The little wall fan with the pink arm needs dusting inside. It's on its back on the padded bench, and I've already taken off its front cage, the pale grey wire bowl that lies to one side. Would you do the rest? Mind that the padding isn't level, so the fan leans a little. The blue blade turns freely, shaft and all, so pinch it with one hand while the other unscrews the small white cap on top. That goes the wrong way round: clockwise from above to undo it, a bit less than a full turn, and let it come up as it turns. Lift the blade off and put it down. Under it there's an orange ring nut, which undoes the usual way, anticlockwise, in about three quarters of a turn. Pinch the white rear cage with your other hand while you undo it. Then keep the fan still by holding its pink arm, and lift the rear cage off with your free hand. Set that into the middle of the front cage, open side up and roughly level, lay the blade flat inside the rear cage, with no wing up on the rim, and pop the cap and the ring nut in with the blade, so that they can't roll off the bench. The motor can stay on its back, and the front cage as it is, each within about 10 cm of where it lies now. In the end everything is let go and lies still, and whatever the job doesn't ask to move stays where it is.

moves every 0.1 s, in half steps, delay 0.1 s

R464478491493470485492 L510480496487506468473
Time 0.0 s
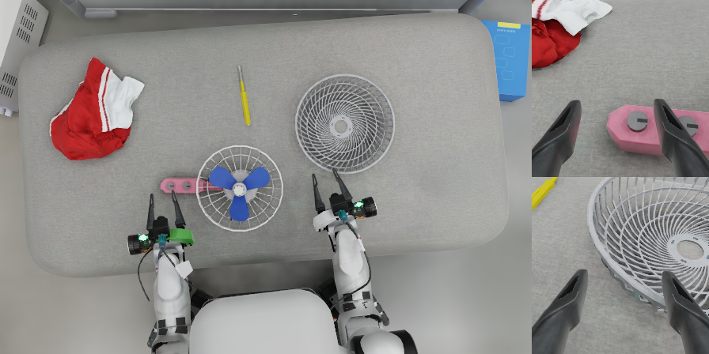C588 R533774264474526593596497527042e548748185 L447774253483526595599507515041e458748173

R429454482484438468492 L522458491473510433473
R423452479484432465495 L528452491472510426487
R423456482485432466500 L532458492472512426500e483500506
R422464483485432466500e528492569 L538466501473512427500e478500517
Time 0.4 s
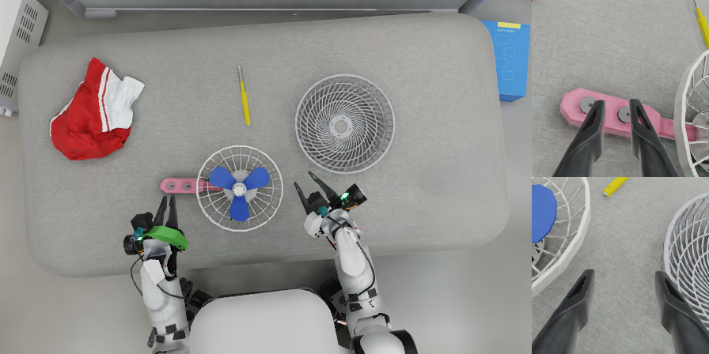C588 R519766260446545571574484566034e552747188 L452766251509547588592462512015e459748172

R423468485485434466500e522484587 L543476505472512431500
R425474483487432465500 L550484509473510430500
R423478485487434468500 L555492512475510428500
R423478485484434468500 L557494513473510430500e499500535
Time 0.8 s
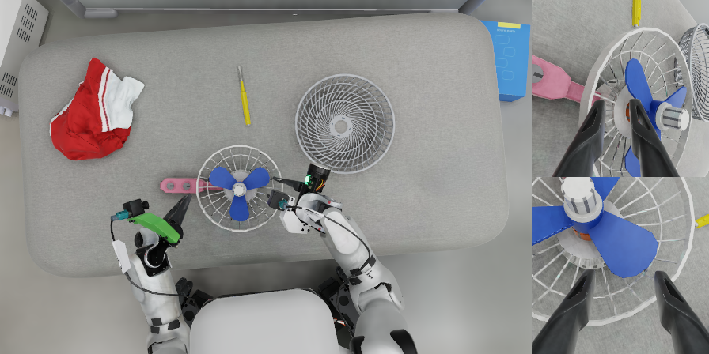C588 R502761256434568531526482595034e553744205 L463762252544551574560422518015e457748178

R423478485485434466500e474428617 L557494513472510428500e495498534
R459486497495464482500 L530498506484508462500
R496496507503494494500 L507500504498502493500
hold
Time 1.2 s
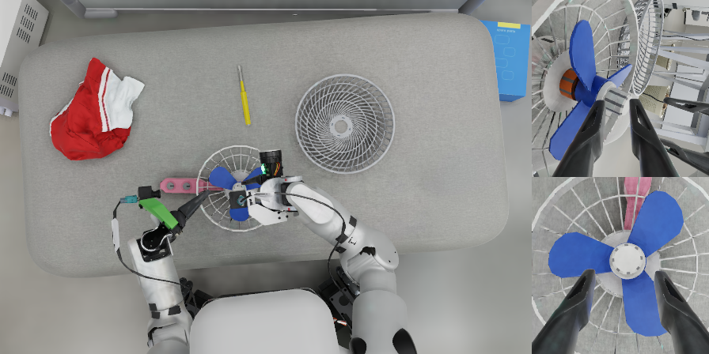C588 R490757253440580503489489599034e548735222 L471762254565540564529408528015e457748183

hold
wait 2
R499518504503502489500 L507522504501496499500
R495536509505502477500 L511544508503492497500
R489536506504502482500 L514542511501494496500
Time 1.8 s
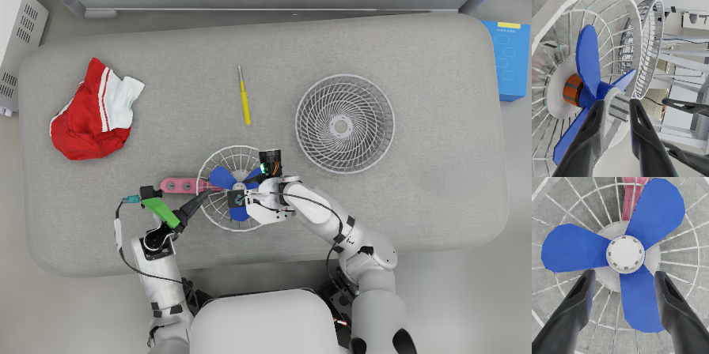C588 R490761254446584505490488599034e547734223 L472765255564539566528408527015e458748184

R490534504501502487500e489484514 L516532515503496494500e493498510
R489532503500500494500e495482517 L517522519504498496500e488498516
R494528506 L516518518504502499500
R496514501501500499477 L510506513504502499485
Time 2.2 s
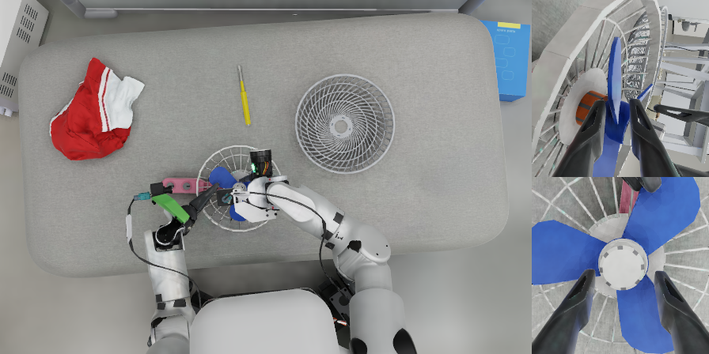C588 R488768255453588506490488599034e545732225 L476771258564535569524406526015e459748186

R496502499500500500477 L504500504501500499485
R499500499500500500488e504488510
R499500499500500500490e504488510 Le489500497
R499500499500500500490 Le489500497
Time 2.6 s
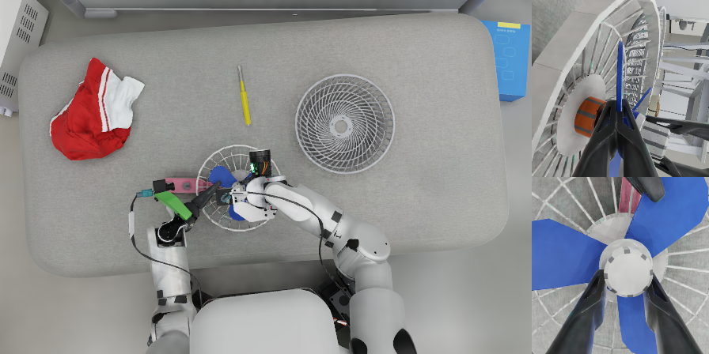C588 R488769255453588506490487599021e544731226 L476772259564534569523406525002e459747188

R499500499499500501490
hold
hold
hold
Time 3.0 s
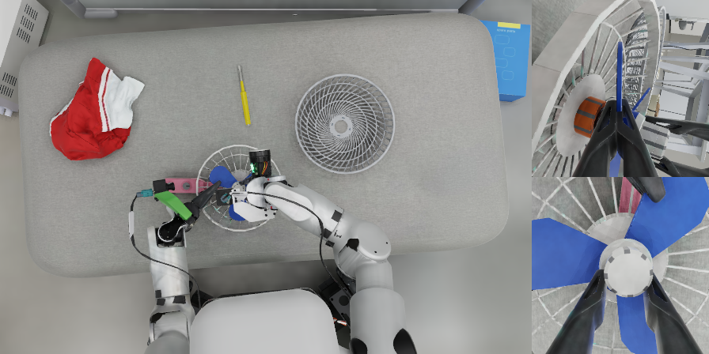C588 R488769255453588506490488599021e545732225 L476772259564534569523406524002e458747187

R496500496499544507490
R494498492499588513490
R493500490500598514490
R490500493500596514490
R493498496500596514490
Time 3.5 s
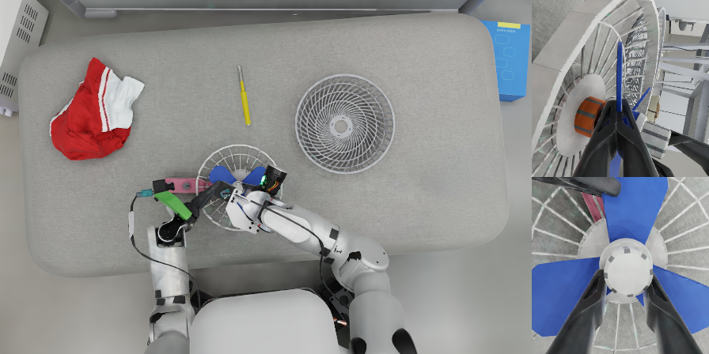C588 R488769256461585536552488585021e544738219 L476772259564534569523406524002e458747187

R496498499502598513490
R499498501500554508514
R503498503500508503514
R504498504499454496509
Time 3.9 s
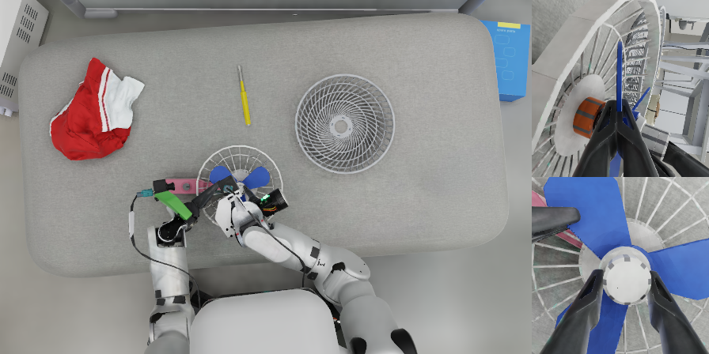C588 R488769256479582553588492548029e538741214 L477772259564533569523406524002e458747187

R501498504497412492500e542488526
R502496510498404490500
R499496507498404490500
R497496503498404490500
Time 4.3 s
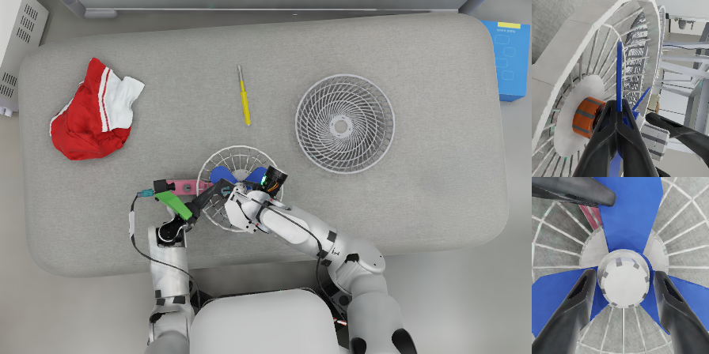C588 R487769256457585529541490591033e544738219 L477772259564533569523406524002e457747187

R497498497500402489500
R500498497500446494477
R500496494499492499477
R497500492501544504488
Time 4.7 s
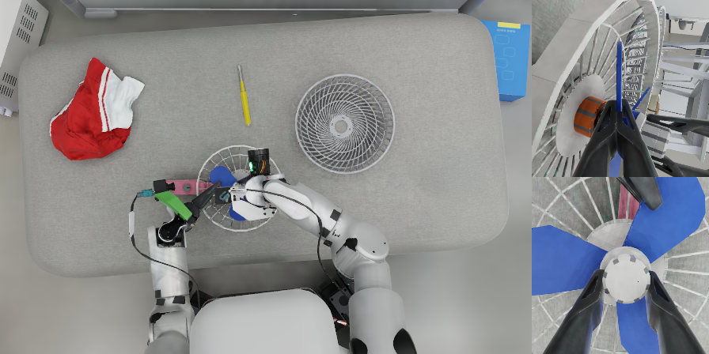C588 R487768255453588505490490599022e544732225 L477772259564533569523406524002e457747187

R494500494503588511490e516532469
R496500493500598514490e501532465
R496498496502600513490
R496498499503602514490
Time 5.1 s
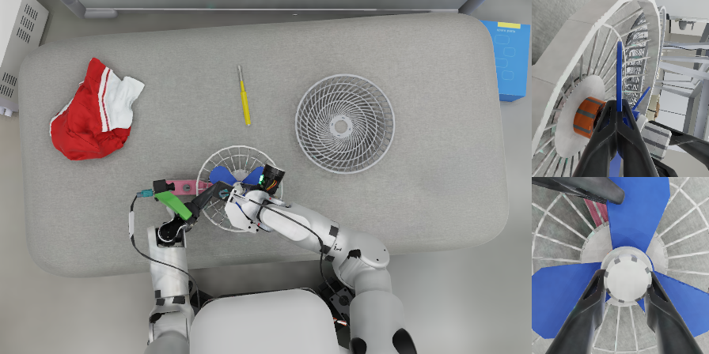C588 R487768256460585535550488586021e544737220 L476772259564534569523406524002e457747187

R497498500503598514490
R501498501500552508514
R503498503499510504514
R504498504499456496509e520500505
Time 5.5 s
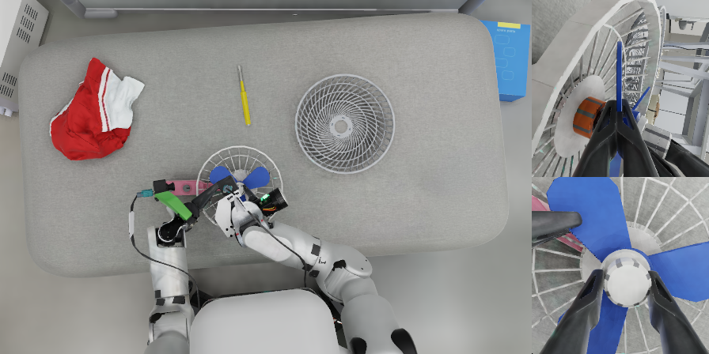C588 R487768256478582553587492548029e539740215 L476772259564534569523406524002e457747187

R501500504496412490500e537490522
R501500504497402489500
R500498506500402489500
R499498501498402490500
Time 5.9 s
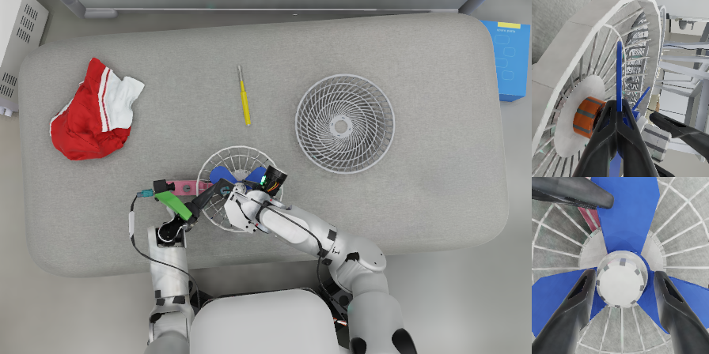C588 R487768256457585530541489591033e544737220 L477772259564534569523406524002e457747187

R499498499498404490500
R501498496500448494477
R498496493500490497477
R498500493501544504488
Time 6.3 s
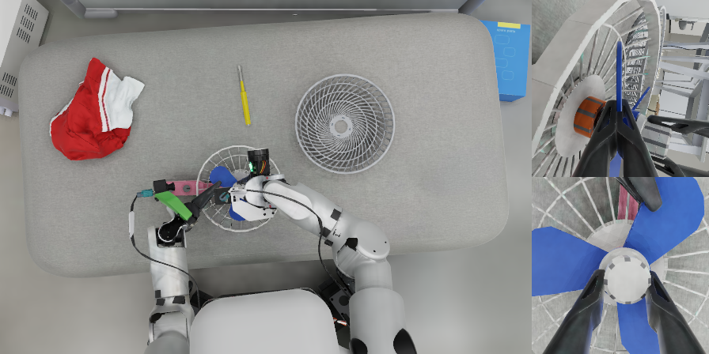C588 R487768255453588505490489599022e544731226 L477772259564534569523406524002e457747187

R496500496503588511490e516532469
R497500494500598514490e499534463
R496500496502602513490
R496500499500602514490
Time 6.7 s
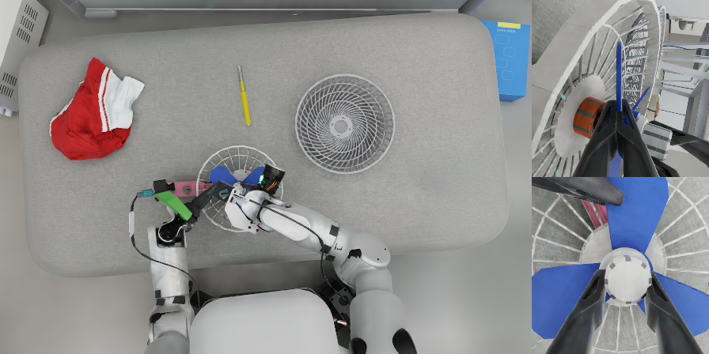C588 R487768256460585536550488585021e545736220 L477772259564534569523406524002e457747187

R497498500500598514490
R500500500500552508514
R503500500500508503514
R503498503499456496509e520500502
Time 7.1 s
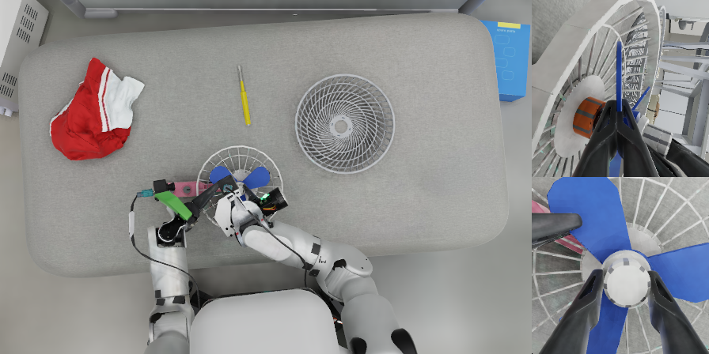C588 R487768256478582553587492548029e539740216 L477772259564533569523406524002e457747187

R501500504496412490500e537490519
R501500504497402489500
R500498506498404490500
R499498501498402490500
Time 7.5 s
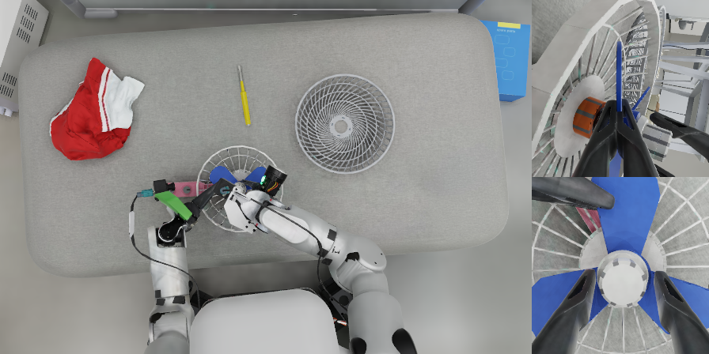C588 R487768256457585529541490591034e544737220 L477772259564534569523406524002e457747187

R500498500500402489500
R501498499500448494477
R499496496500492500477
R499500496500500500488
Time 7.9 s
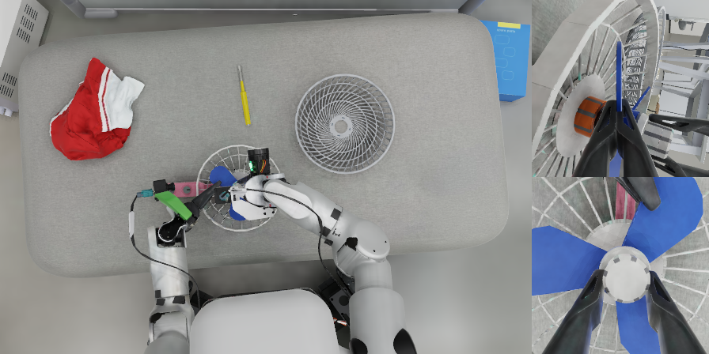C588 R487768256453588505490489599022e544730227 L476772259564533569523406524002e457747187

R499500499500500500490e503490508
R499500499500500500490e503490508
R500498500500498500490
hold
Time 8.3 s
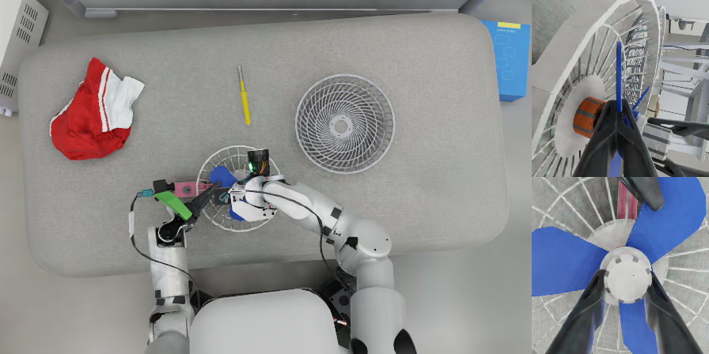C588 R487768255453588505490489599021e545729227 L476772259564533569523406524002e457747187

hold
R497498497501544504490
R496498493502588510490
R496500493503600514490
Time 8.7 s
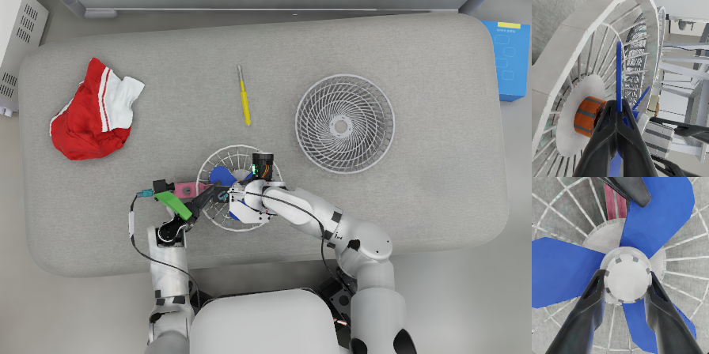C588 R487768256454587517514488598021e545732225 L476772259564533569523406524002e457747187

R494498497503600514490
R496498499502598516490
R497498500503596514490
R500498500502552507514
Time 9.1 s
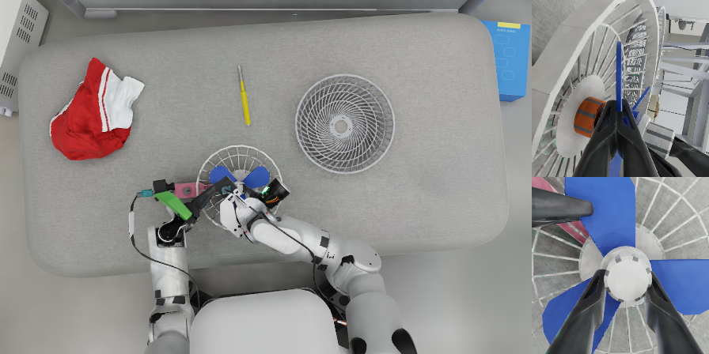C588 R487768256473582550580490559021e542739217 L476772259564533569523406524002e457747187

R503498503500508503514e490510482
R504500504499454496509e520502500
R499502501496410490500
R503498508498402487500
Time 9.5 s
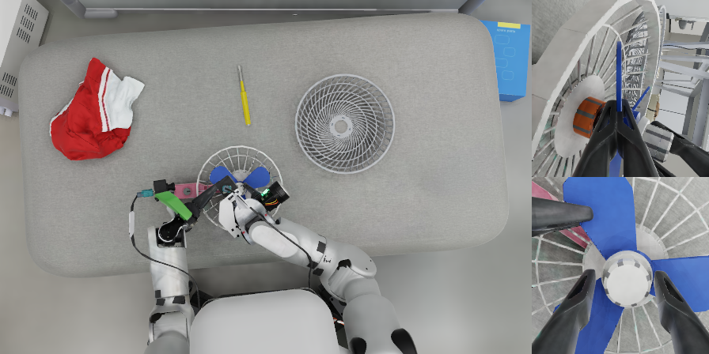C588 R487768256467583545572491568034e541739216 L477772259564534569523406524002e457747187

R501500504498404487500
R501500501500404489500
R501500499500402489500
R503498497500446492477
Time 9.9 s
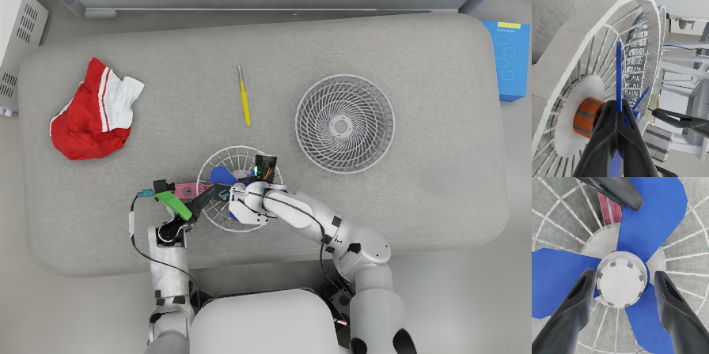C588 R487768256452587511504489599034e545733224 L477772259564534569523406524002e457747187

R500498494500490497477
R498500493500544506488
R499500496503588511490e516532469
R497502494502598513490e501534465
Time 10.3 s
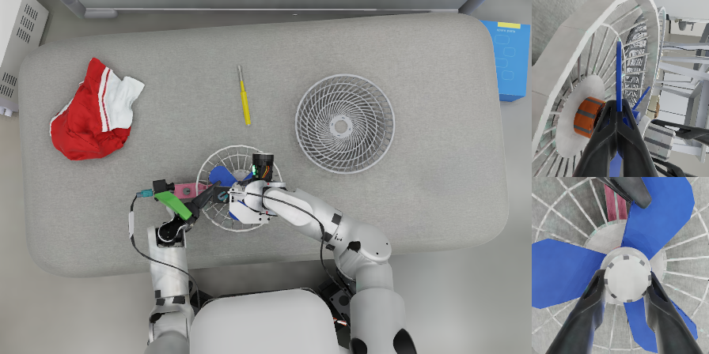C588 R487767255453587517514488598021e545733224 L476772259564534569523406524002e457747187

R496502496502600513490
R497500500502602513490
R499500501502598513490
R499492499502552507490
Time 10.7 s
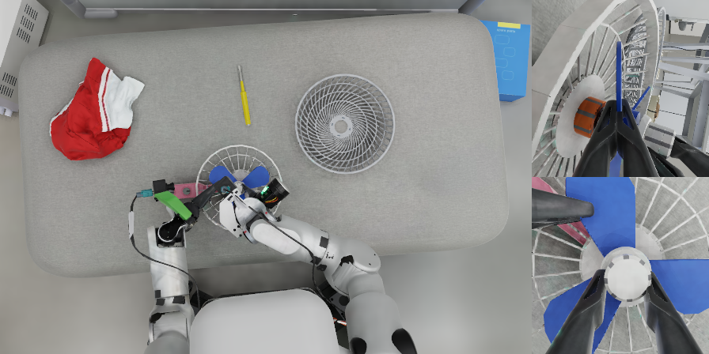C588 R487767256473582550580491559021e541739217 L476772259564533569523406524002e457747187

R500486497499508501490e488508486
R500488500e494506489
hold
hold
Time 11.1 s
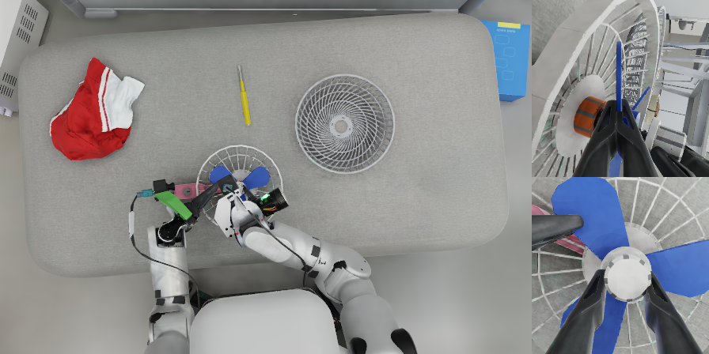C588 R487766256479582553588492547021e538740214 L476772259564534569523406524002e457747187

hold
R500478497 L500500500500500500514
R501454496 L500500500500500500513
R541468498503504503490 L496498496499500501508
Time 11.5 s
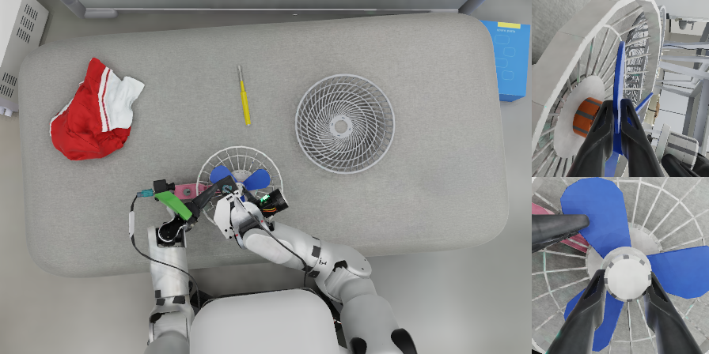C588 R487762255478583552588493548021e539740214 L477772259564534569523406524010e457747187

R581490500503508503490e557522469 L491494492
R600506499499510501490e566524455 L474486481497504503500
R602508495499510504490 L463480470494506503500e458498474
R593516498500508503490 L458478468494506503500e454494473
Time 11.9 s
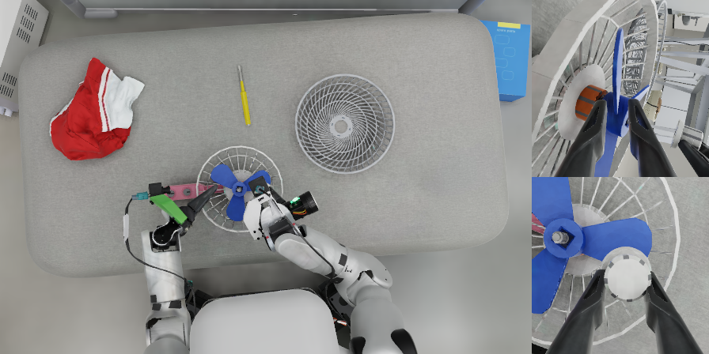C588 R503759255478581554590495543021e549743210 L473770256566536567524407526014e455747185

R583526500499508501490 L460480467494508506500
R559550502497506500490 L468498467502520507515
R538568506e509508462 L477518464507530507515
R530578506499502499490e497510469 L481532465510534507507
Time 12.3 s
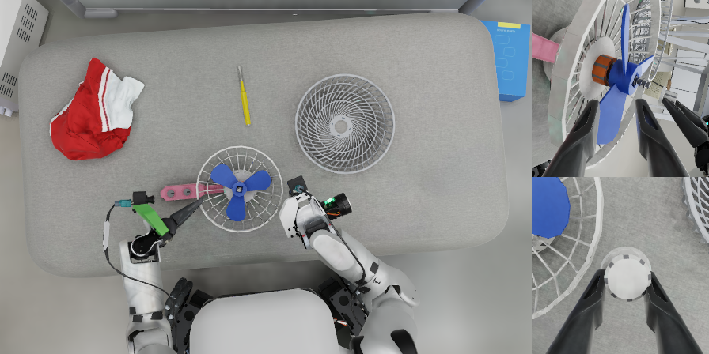C588 R518767256480581556592497539021e560744203 L467768249572538558531408523025e447746181

R521582507 L485538464514540505500
R517576505497502500490 L490520482509522503500
R514566503 L494502500
R507550501
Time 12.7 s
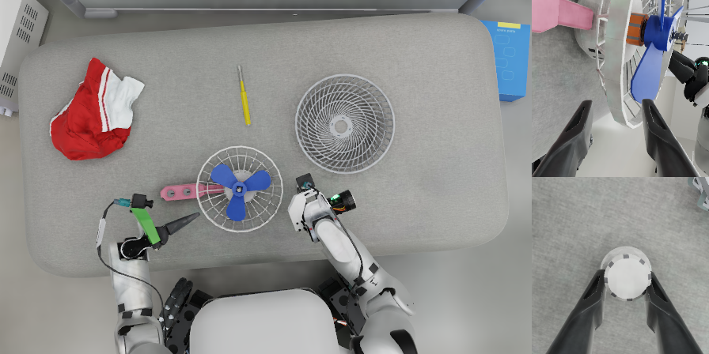C588 R523783258480581556593497538021e559745199 L464774243582537544537408510028e443744182

R501538499
R497520500499500501514
R497506500499500501512
R499500501501500501507
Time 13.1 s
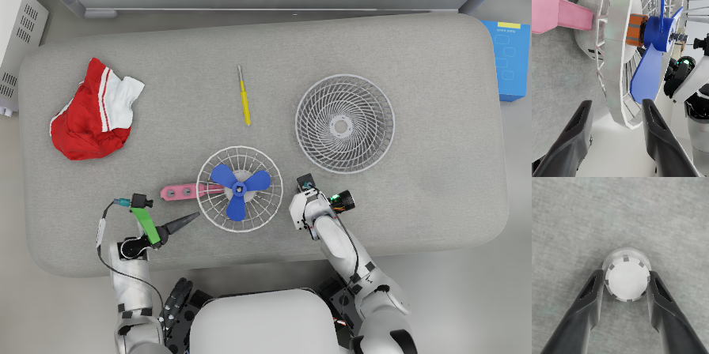C588 R523790258480581555593497537028e557746199 L464773243581537545537407510028e443744182

hold
hold
hold
R501474496
R500446494
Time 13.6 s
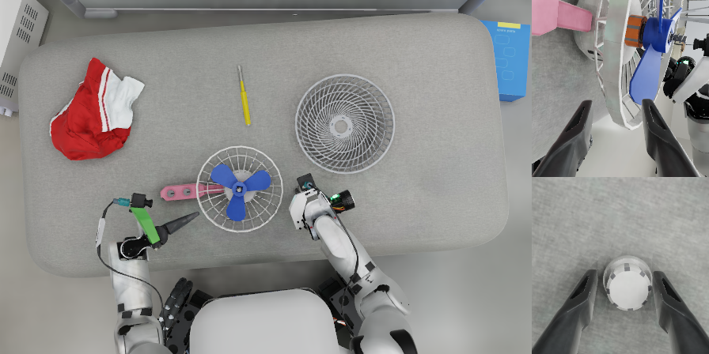C588 R523790258480581556593497537032e557746199 L464773243581537545537408510028e442744182

R497426494503494497510
R490414493506488497510
R473422493507486498505
R456436494507486498500
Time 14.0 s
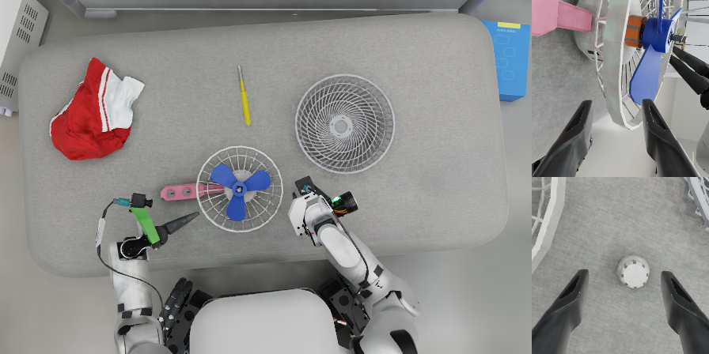C588 R521773256478580555591496542040e561744199 L464773243581537545537408510028e442744182

R436458494506488500500
R422474495504490501500
R415482493503490500500
R414486495504490499500
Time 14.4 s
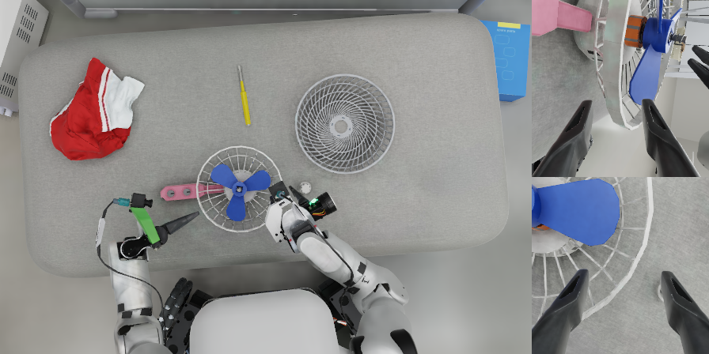C588 R507765254474579555587494550041e554745204 L464773243581537545537408510028e442744182

R412486493506490500500
R414486492504490501500
R452492495
R487496499
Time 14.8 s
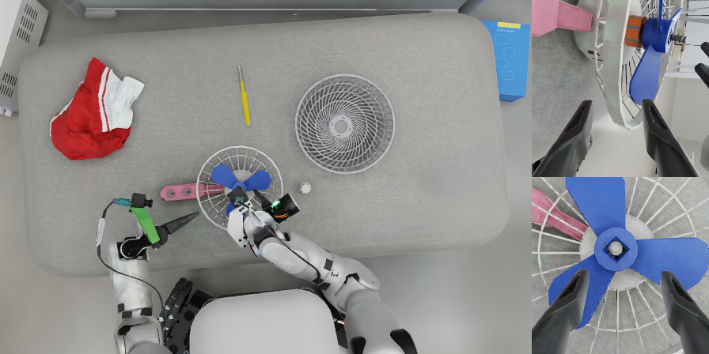C588 R490763252470578555583493555041e542744208 L464773243581537545537408510028e442744182

hold
hold
R499516507497512497500
R496530513494522497500
R492530511496518499500
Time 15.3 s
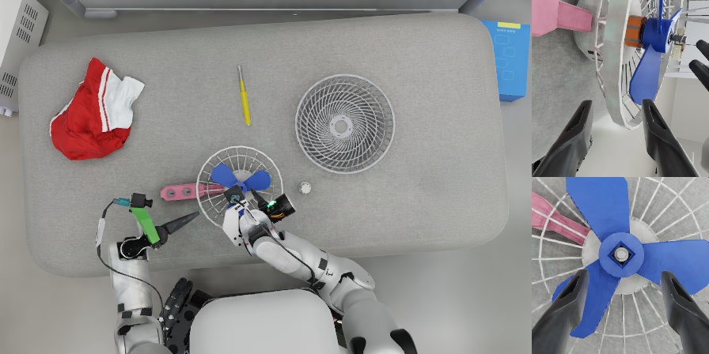C588 R489765253474579556586493550041e539744208 L464773243581537545537408510028e442744182

R495530511496512499500
R497526511497506500500
R496522510
R497512506500502500479
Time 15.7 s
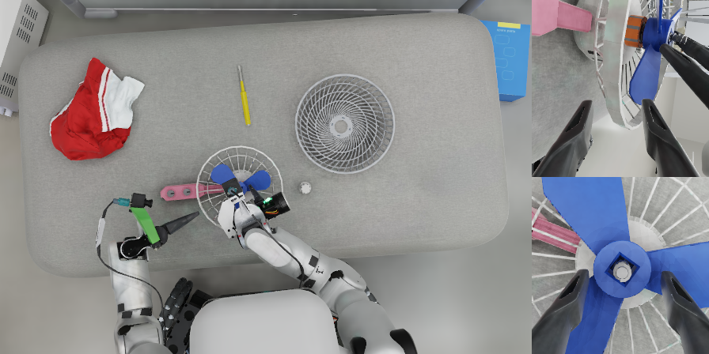C588 R488771256479581555590493544041e536744207 L464773243581537545537408510028e442744182

R499502501500500500479
R501498501500500500489
R501498501500500500490
R501498501501500499490
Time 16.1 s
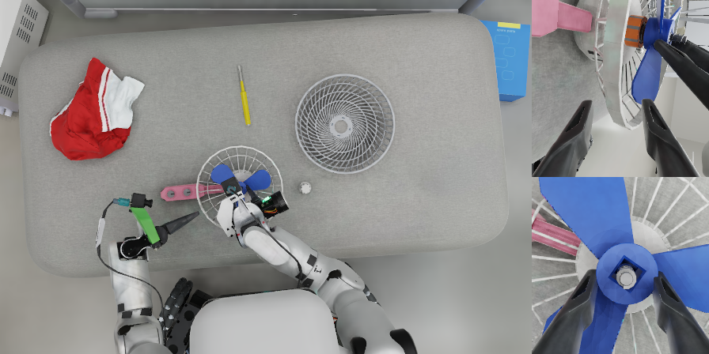C588 R488772256479581555590494544030e535743207 L464773243581537545537408510028e442744182

hold
hold
R501474499
R500450497
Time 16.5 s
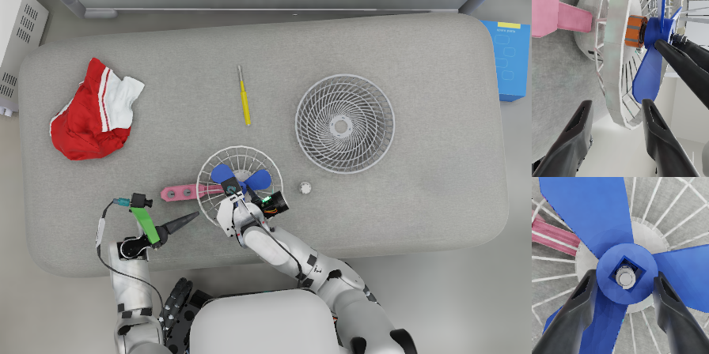C588 R488771256480581555590493543030e535743208 L464773243581537545537408510028e442744182

R499442496
R499442496
R537464494503496503490
R578486491503492503490
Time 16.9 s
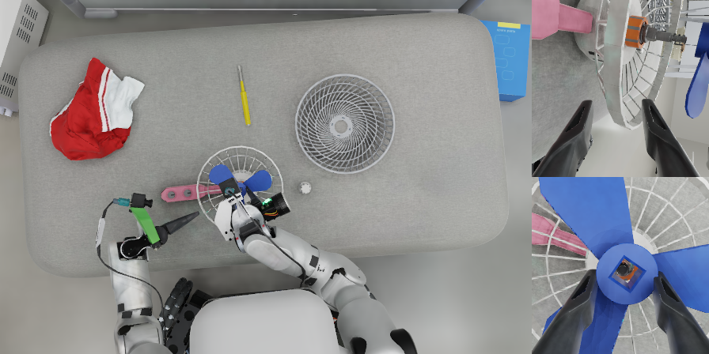C588 R489760255479580556589493544030e538742210 L464773243581537545537408510028e442744182

R602502489500492500490
R606504488503492500490e590508459
R609504488503492500490e592498453 L510508507
R607506487500492500490 L523516514500502497500
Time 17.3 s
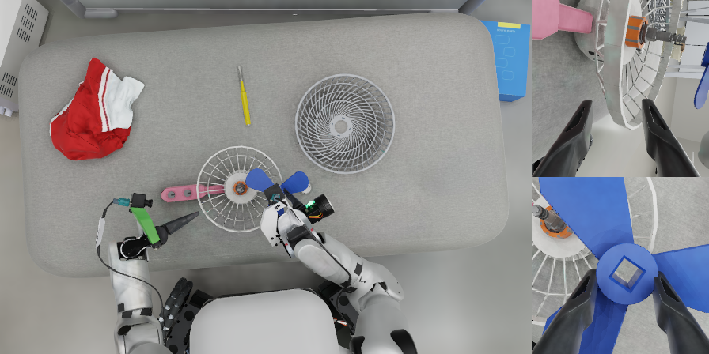C588 R510759253473579556586494550030e556744204 L464774243581537545537408510028e443744183

R610504489501492499490 L530516515
R610504486501492499490 L527512515
R607506487501492499490 L516506507500502500478
R604508487500492500490 L506502500500502500478
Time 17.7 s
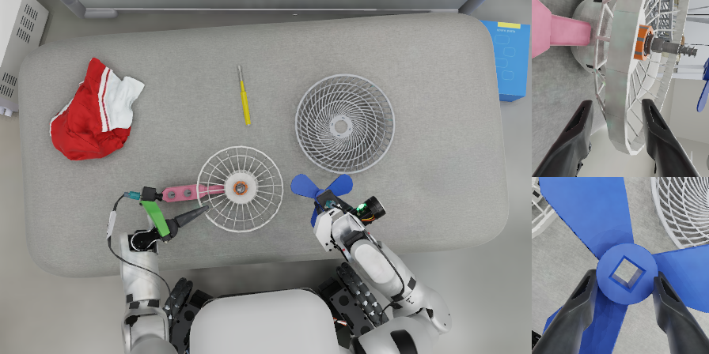C588 R533759251468577555583494556030e574738194 L469776246582536544536407510022e445745186

R575536491500494500490 L501502499500500500491
R545562493
R520578494
R504588496
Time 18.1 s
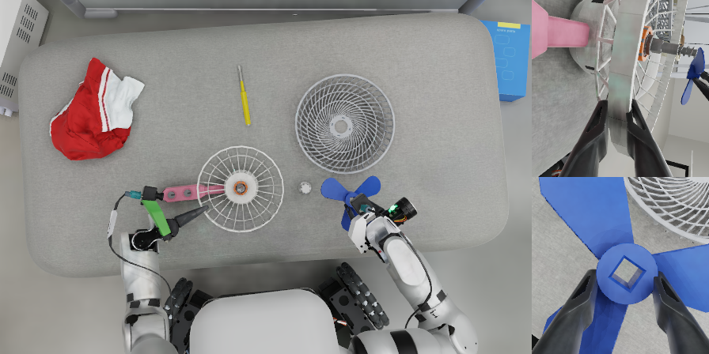C588 R547767250466576555580493559030e581732187 L469776246582536544536407509011e445745186

R499584499
R500578500
R500564500
R499550499
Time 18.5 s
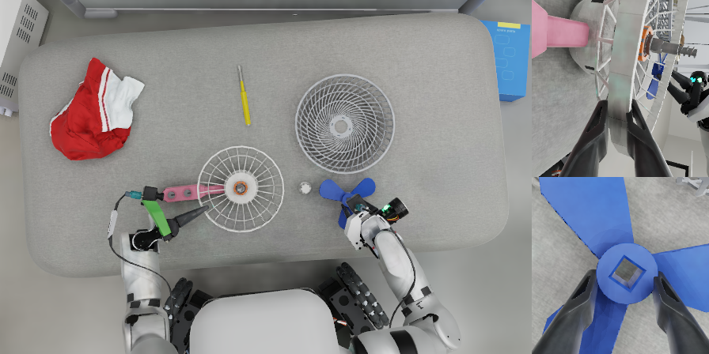C588 R547785250466577555580493559030e576737187 L469776246582536544536407509011e446745186

R497526500500500500514
R497508500500500500512
R499502499499500501508
hold
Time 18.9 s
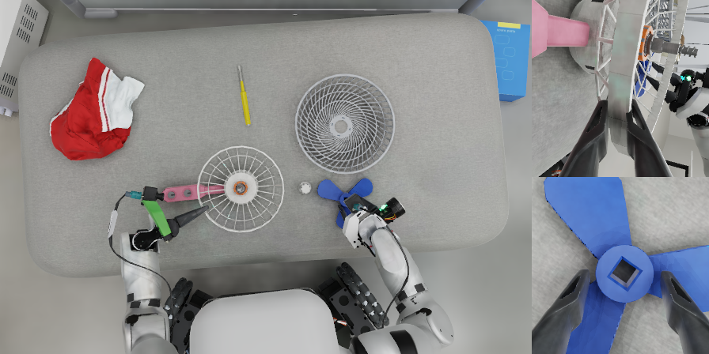C588 R547789250466576555581493559040e574739188 L470776246582536544536407509011e446745186

hold
hold
R499474496
R497448494
R466442498500502497500
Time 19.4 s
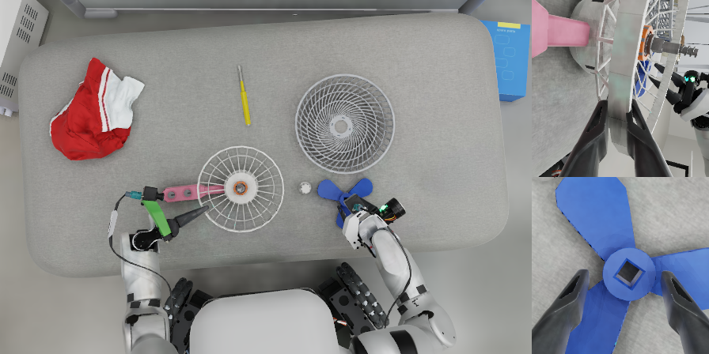C588 R547785249466577554581494559041e575738188 L470776246582536544536407509011e446745186

R434446503497504497500
R411448506499504501500
R404448508500506500500
R401454508500506500500
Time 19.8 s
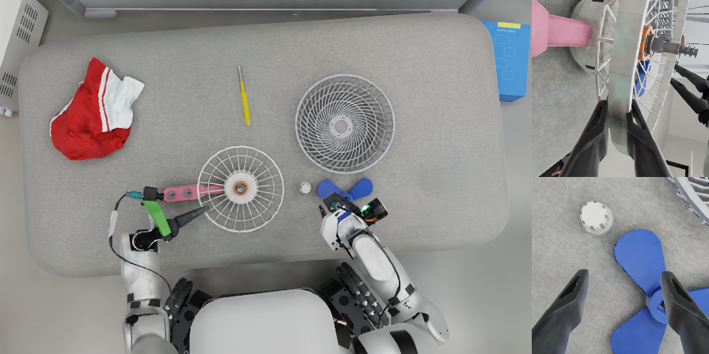C588 R533774250470579554583493556041e571740190 L470776246582536544536407509011e446745186

R401460508500506500500
R404474508499506501500
R404484508499506501500
R407492505497506500500
